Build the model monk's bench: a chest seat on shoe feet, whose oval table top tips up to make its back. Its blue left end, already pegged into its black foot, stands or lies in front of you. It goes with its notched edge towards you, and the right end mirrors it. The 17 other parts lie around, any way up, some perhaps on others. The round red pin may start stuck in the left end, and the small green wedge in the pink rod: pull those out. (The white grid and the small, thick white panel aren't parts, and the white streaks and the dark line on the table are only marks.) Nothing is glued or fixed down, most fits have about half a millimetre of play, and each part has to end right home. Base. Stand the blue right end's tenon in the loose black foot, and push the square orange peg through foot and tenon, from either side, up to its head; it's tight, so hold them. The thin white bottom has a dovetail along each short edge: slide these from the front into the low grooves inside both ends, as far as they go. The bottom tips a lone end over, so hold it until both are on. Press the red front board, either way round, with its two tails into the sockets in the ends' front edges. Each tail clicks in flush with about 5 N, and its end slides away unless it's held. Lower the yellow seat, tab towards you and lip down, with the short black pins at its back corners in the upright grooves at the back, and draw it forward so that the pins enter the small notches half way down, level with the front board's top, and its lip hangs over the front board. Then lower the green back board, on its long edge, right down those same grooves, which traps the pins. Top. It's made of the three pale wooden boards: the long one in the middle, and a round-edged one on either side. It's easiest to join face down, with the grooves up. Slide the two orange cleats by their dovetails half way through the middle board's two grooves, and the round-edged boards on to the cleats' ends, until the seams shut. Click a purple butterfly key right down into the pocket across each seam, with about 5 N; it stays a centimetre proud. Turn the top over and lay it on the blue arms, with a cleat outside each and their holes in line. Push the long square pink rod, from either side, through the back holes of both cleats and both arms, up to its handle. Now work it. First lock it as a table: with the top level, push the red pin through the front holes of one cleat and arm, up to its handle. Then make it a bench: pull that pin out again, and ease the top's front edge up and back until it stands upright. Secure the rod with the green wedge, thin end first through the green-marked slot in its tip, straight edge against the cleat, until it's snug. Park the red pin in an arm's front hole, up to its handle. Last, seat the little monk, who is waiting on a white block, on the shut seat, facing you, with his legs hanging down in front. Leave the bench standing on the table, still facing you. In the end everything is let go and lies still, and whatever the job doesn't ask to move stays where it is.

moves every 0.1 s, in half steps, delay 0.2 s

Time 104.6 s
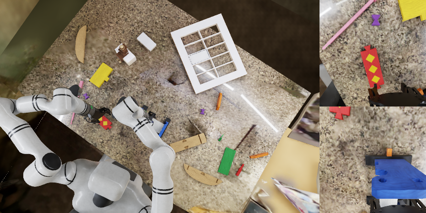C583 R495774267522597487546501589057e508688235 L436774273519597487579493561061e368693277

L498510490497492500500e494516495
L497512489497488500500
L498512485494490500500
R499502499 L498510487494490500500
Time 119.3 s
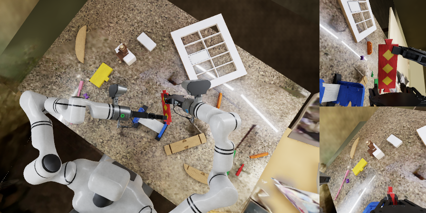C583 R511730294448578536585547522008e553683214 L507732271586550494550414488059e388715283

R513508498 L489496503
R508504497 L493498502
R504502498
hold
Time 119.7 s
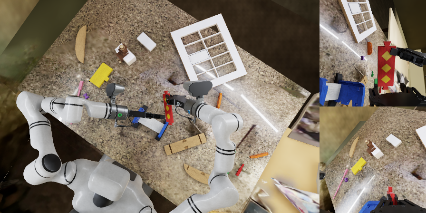C583 R512731293448578536585547523008e553683213 L505731272586551494550414488059e386714283

hold
hold
R506508473498488493493 L486506525500508506460
R510516447498478485493 L469512550502514510460
R510514450499482486493 L469510558499506510460
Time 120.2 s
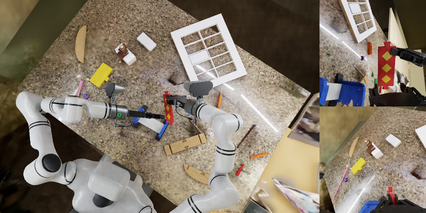C583 R513731292448578535585546524008e554683213 L504731272586551493550415486052e385713283

R497510446501482487493 L476520554499504510479
R484508437499478486493 L482528556500508508492
R480506442498478487493 L485526553499508507500
R473506446498480487493 L488530543497508506500
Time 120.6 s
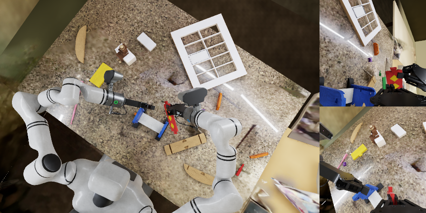C583 R512734281452583527585537537008e557682209 L499735283581557487554418480004e384711283

R463508443498480487493 L489534539499508507500
R457508440501478487493 L487540542498508509500
R475504465501488493493 L494522524499504504500
R474510469501488493493 L494528516496504504500
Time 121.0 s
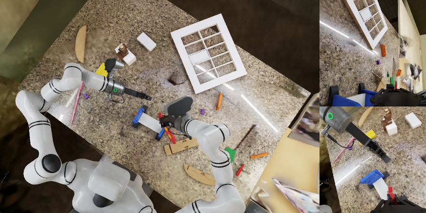C583 R506735269456588519582530549008e558681207 L495741293577561483557421476002e387712284

R462518461501482490493 L490542518499510504500
R450522450499478489493e492508515 L484552524496508507500
R469514469500486492493e494508513 L492532512496504504500
R470528476501484493493 L493534502496506504500
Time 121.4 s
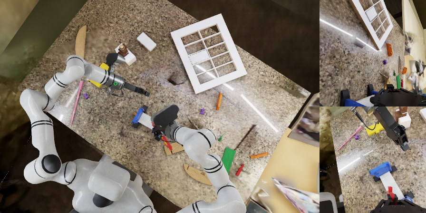C583 R499738261460591514577525558008e558680206 L492749298574564479558423473002e391712285

R463542475502482491493 L487546496497510506500
R451550467501480490493 L481558497496508507500
R468530482503488494493 L490536496499504504500
R470534492504486493493 L489536488497506506500
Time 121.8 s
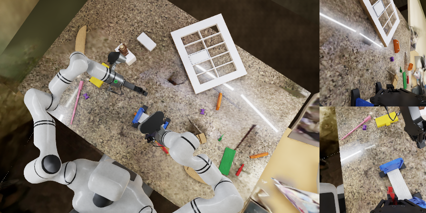C583 R492745255465593510571520567008e556682209 L490757299570566474560425471002e393714285

R467552498505482491493 L485548481497510506500
R457562491505478491493 L482558478496510507500
R471538493503486494493 L491536486496504504500
R472536504504488496493 L495534482496504504500
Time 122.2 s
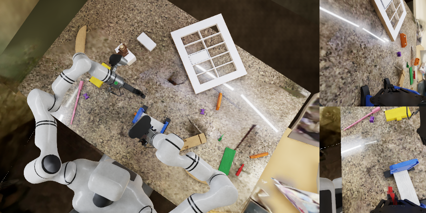C583 R486754253469595510565513575008e553685214 L487765297566568470561427468002e395716285

R471552517507484493493 L496542472496508504500
R465560515508480491493 L494550468495510506500e521526492
R472538510504488496493 L497532479496506504500e517520493
R481530512504490496493 L503518484
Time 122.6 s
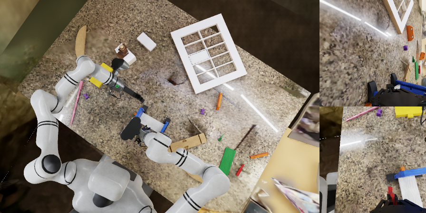C583 R480763255473596510557507582008e548689219 L485773293563570465561428467002e396719284

R490532520505490494493 L507510490
R490532518504490496493e481526515 L507508493
R491526516503494497493e485524511 L505508491
R493522510503496497493 L504508493
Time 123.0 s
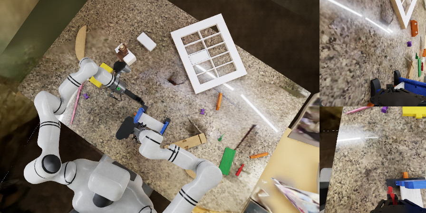C583 R477770258476596512550502587008e544693223 L485777290561570463562429467002e398722283

R495518509503496497493 L503508494
R498514509 L504508496
R500512508 L505510491
R503510508 L505510491
